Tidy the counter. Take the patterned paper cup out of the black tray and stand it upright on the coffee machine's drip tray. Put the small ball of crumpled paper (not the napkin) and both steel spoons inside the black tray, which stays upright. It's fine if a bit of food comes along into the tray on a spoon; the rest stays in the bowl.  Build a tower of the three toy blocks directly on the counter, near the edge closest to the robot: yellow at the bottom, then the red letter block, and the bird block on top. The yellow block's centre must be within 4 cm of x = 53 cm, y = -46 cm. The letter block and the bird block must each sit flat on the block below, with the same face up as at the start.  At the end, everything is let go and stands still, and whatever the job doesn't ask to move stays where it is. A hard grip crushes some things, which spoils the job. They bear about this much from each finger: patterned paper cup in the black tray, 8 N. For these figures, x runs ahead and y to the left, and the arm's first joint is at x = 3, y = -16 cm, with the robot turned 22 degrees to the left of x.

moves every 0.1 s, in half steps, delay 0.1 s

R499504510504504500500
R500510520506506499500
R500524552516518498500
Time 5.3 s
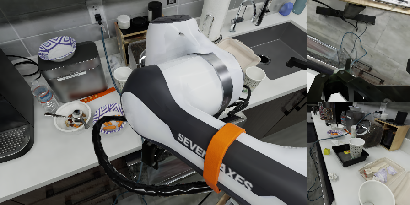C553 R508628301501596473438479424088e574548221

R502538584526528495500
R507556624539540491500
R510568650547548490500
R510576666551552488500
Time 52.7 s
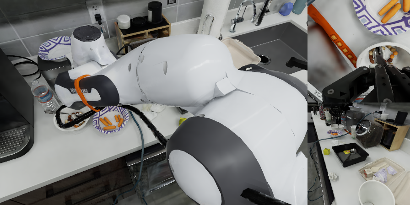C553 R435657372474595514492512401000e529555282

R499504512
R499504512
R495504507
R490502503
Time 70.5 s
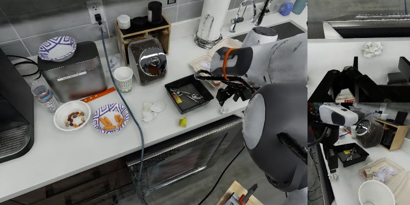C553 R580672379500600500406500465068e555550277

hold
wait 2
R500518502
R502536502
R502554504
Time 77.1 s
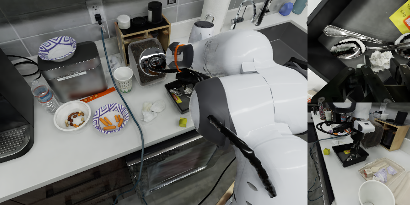C553 R543685408500600498405500533035e543567301

R501506510
R501506506
R500504502
hold
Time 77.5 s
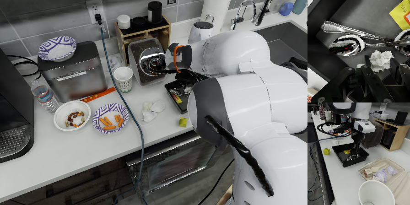C553 R543686409500600500406500533035e542568301

hold
hold
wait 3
R500498498500500502517
R500498498498500502517
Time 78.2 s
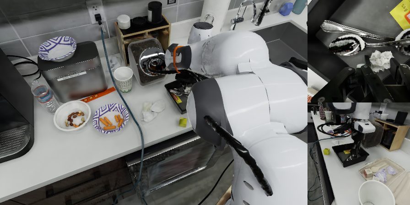C553 R543686409500600500406500533034e542568301

R500498498500500500517
R502498498500500500512
hold
hold
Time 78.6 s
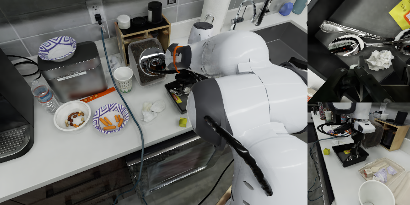C553 R543686409500600500406500533052e542568301

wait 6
R500486498
R500474498
R500442498
R500414496
R497410476496498500494
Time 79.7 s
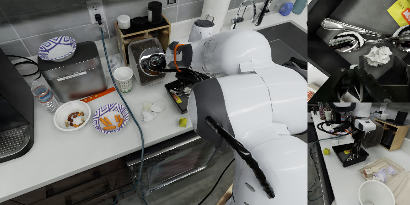C553 R543681410500600502406499533052e543566299

R493414461496496498494
R485446423496492498495
R476478388494488497500
R468502351493486495500
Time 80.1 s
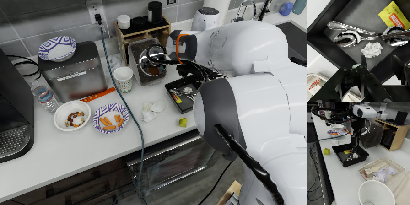C553 R541671404498600501405498532045e543559292

R466510333497484494500
R465512327502482496500
R467510327502484496500
R473510344502486496500
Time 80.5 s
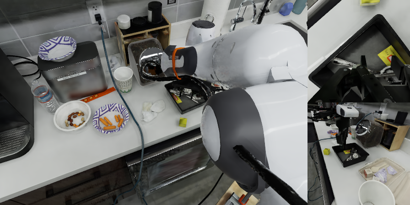C553 R535673386499600498404499526045e543552281

R478512366503488496500
R484522397504492498500
R487532423504494498500
R494532450503498496500
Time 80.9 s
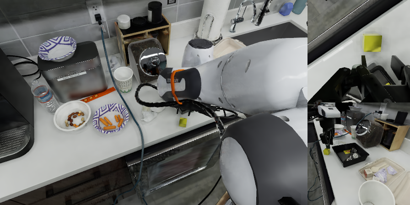C553 R531677365498600498402499520045e545546269

R496528470
R498514486
R498504496
hold
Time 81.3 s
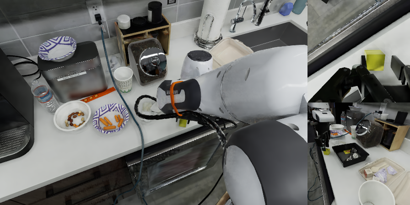C553 R531681361498600498402499520045e545546267

R498496504
R500496504
R500496504
R498496502
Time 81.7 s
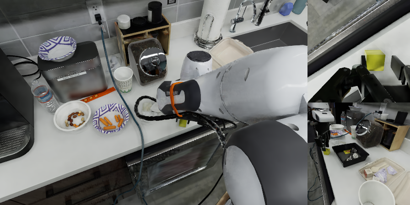C553 R531681362499600499402500520045e545546267

hold
hold
hold
hold
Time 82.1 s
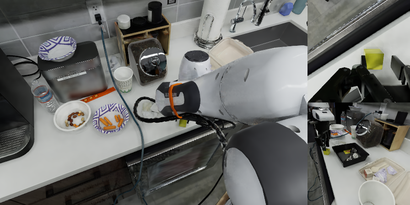C553 R530680362500600500402500520045e545546267

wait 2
R504512502500498500500
R506524503500496500500
R509532505500494500500
R511540509500492500500
R509534511498492500500
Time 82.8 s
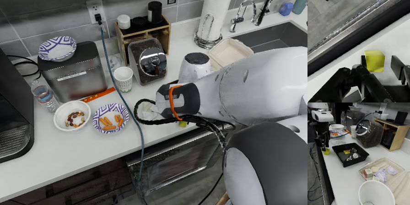C553 R531682361500600500402500520045e545546267

R509528511498494500500
R507520511
R508514513
R507510511
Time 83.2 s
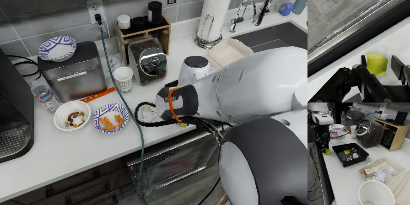C553 R531684361501600500402501518045e544546269

R507510511
R505510511
R503508512
R499506510
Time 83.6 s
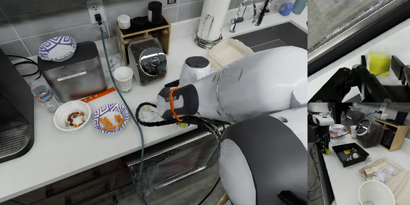C553 R532685362501600500401501517045e544547270

R497502506
R494500503
R496498500
R496496498
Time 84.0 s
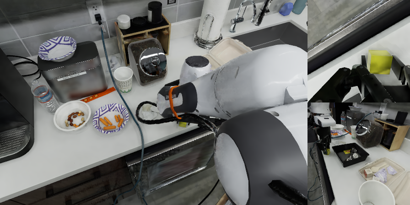C553 R532686363501600500401501517045e544547271

R498498496
R498498496
R497498494
R497498494
R497498494
R497498494
R498498496
R500498496
R500498496
R502498496
R502498496
R502498496
R502498496500500500460
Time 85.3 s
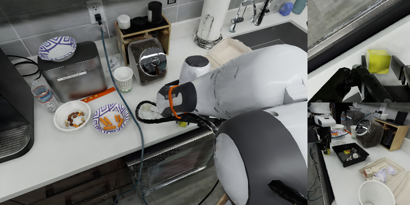C553 R532686363500600500401500517045e544547271

R502498496500500500460
R502498496500500500460
R502498496500500500466
R500498496500500500470
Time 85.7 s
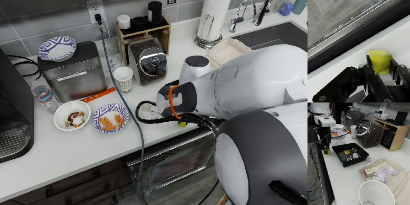C553 R532686363500600500401500517030e544547271

R500498498500500500470
R500498500500500500470
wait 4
R500482500
R500466500
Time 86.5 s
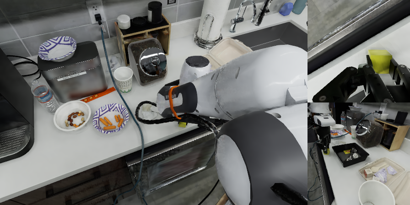C553 R532685363500600500401500517030e544547270

R500438502
R502416504
R518420512500494500490
R535434522502488498490
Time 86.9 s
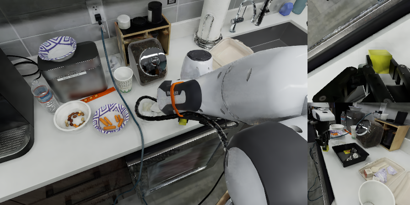C553 R531676362499600499401499516030e546545266

R573462540502476498490
R605486554500464496490
R635500570500454496490
R653506584500448496490
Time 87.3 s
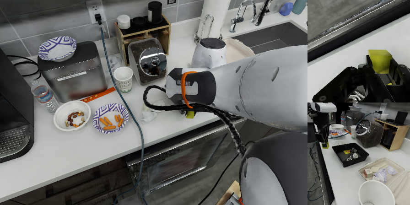C553 R543670366498600501400498502030e548544264

R652512590498448496490
R644516593498448496490
R623518588498454496490
R605520582498458498490
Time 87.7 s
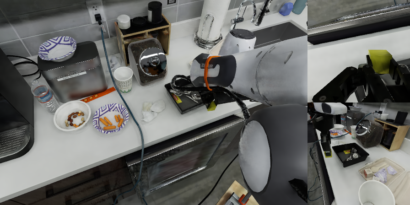C553 R565669375499600501403500476030e550547270

R579524567498468498490
R561528557498474498490
R541540543498484498490
R526548535498490498490
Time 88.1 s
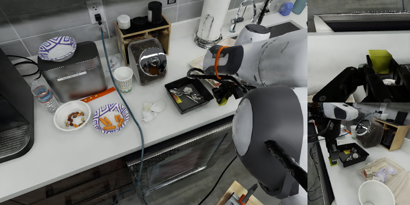C553 R575671381499600501407500463030e551550278

R517556528498494498490
R513560527
R513560527
R512562529
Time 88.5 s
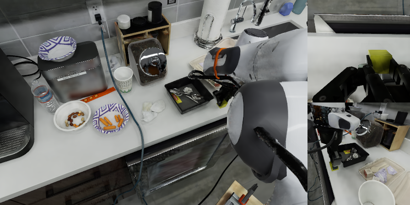C553 R576676381499600498408498461030e551552281

R512558529
R512554529
R509542527
R509530527
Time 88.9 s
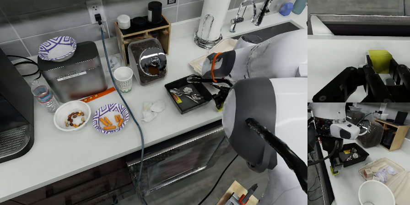C553 R576683381499600498408498461030e551554285

R509522527
R507516527
R507516527
R507516527
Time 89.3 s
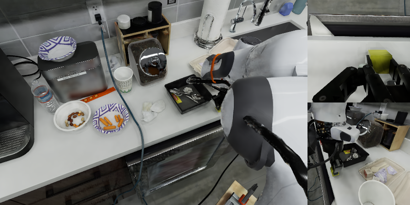C553 R576683382499600498408499461030e551555286

R507516523
R506514515
R503508510
R500502504
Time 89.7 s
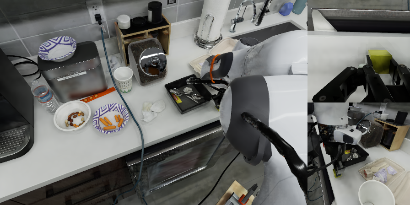C553 R577686385500600500408500461030e551556288

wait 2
R500498496
R500498496
R500498496
R500498496
R500498496
R500498496
R500498496
R500498496
R500498496
R500498496
R500498496
R500498496
R500498496
R500500496
R500502496
R500502496500500500527
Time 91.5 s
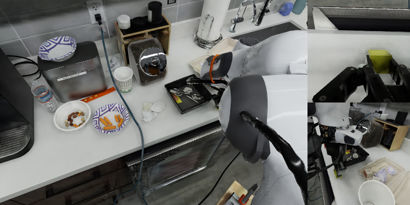C553 R577686385500600500408500461030e551556289

R500502498500500500527
R500502498500500500527
R500500498500500500520
R500500498500500500512
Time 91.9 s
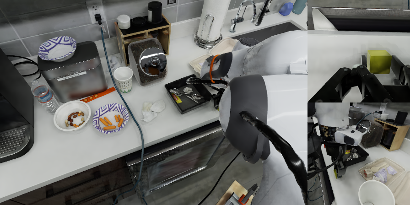C553 R577686385500600500408500461049e551556289

hold
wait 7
R500484500
R500468500
R500438500
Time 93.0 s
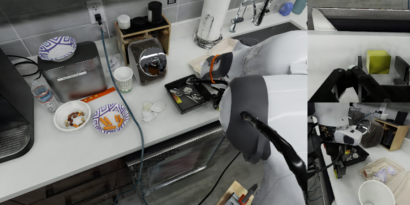C553 R577685385500600500408500461057e551555287

R500414498
R502416498496506498489
R504426502496512498489
R506452517494536497492
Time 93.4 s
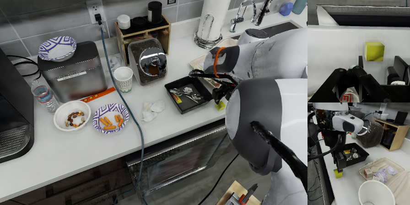C553 R576675386498600502408499461050e552553283

R508472533493558495500
R506490550491576495500
R505500562491588495500
R506508570491594495500
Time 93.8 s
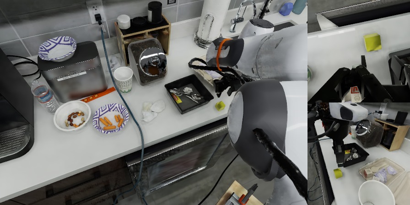C553 R577669389498600503401498487046e551552282

R507514576492598497500
R507516578492600497500
R508516580492600497500
R508514580492600497500
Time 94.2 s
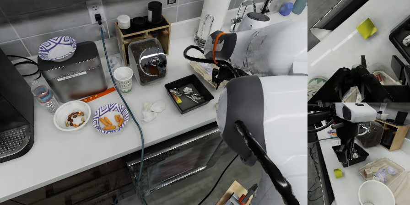C553 R577669398498600503409497540046e549557289

R506514580492600497500
R505516578492600497500
R505520578492600497500
R505528576492594497500
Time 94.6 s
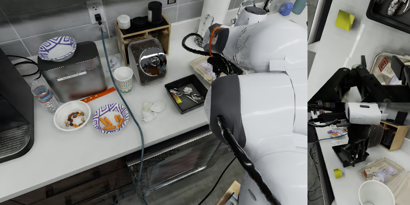C553 R578669407498600503439497579046e548563296

R503536576492588497500
R502552570491566495500
R502564566493546495500
R500562552493526495500
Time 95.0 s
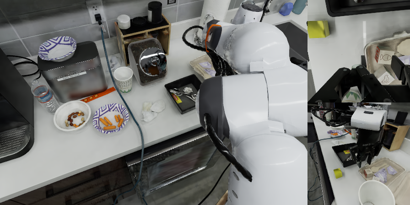C553 R578673416498600503471497596046e546570303

R501556542493516495500
R502538530494510497500
R503522522494506497500
R502514516494506499500
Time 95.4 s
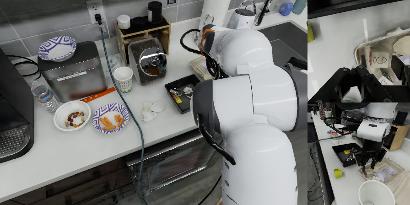C553 R578679420499600502475498597046e546576308

R499510510494506499500
R497510508494504499500
R497512506494504499500
R497512508496504498500
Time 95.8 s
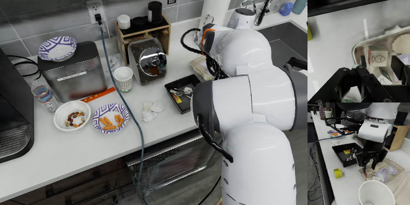C553 R579679420499600501476499597046e546577309

R501508508
R501502506
R502498504
R500494502
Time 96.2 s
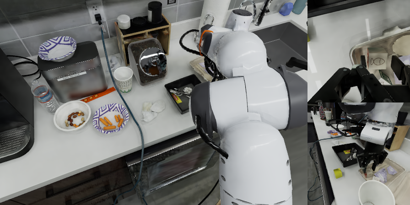C553 R578681421500600500478500597046e546579310

R500494500
R500496498
R500498496
R498500496
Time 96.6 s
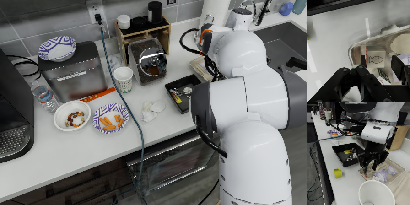C553 R579680421500600499478501598046e546579310

R498500496
R498500496
R498500496
R498500496
R498500496
R498500496
R498500496
R498500496
R498498496
R498498496
R498498498
R498496498
R498496498
R498496498
R498498500
hold
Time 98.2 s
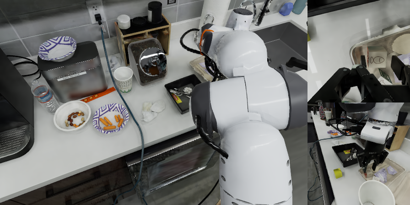C553 R579680421500600500478500598046e546579310

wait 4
R502512504
R503522506
R503528508500502498500
R503534512
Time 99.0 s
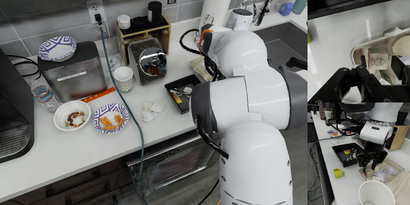C553 R578681420499600499478501598046e546579310

R506528513
R508524515
R508518515
R508512515
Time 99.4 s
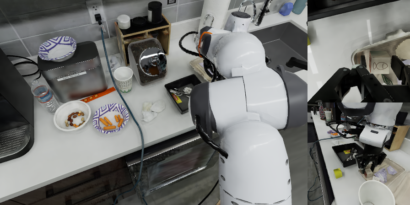C553 R578683420499600498478502597046e546580311

R506512515
R506510515
R506510513
R505508511
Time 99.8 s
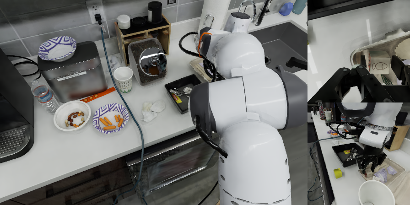C553 R578684420500600499478501598046e546580311

R505504509
R503500508
R503498506
hold
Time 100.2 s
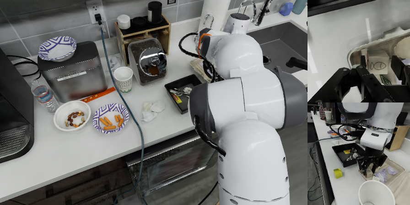C553 R578685422500600500479500598046e546581312

hold
hold
R500500496
R500500496
R500500496
R500500496
R500500496
R500500496
R498500496
R498498496
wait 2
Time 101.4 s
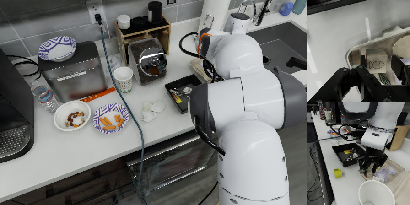C553 R579685422500600500479500598046e546582312

hold
hold
R500498500500500500460
R500498500500500500460
R500498500500500500460
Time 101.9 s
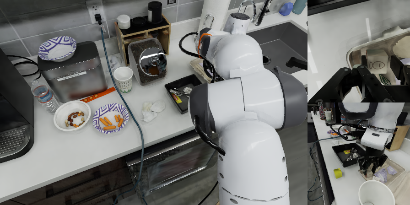C553 R578685422500600499479501598034e546582312

R500498500500500500465
R500500498500500500470
R500500498500500500470
R500500498500500500470
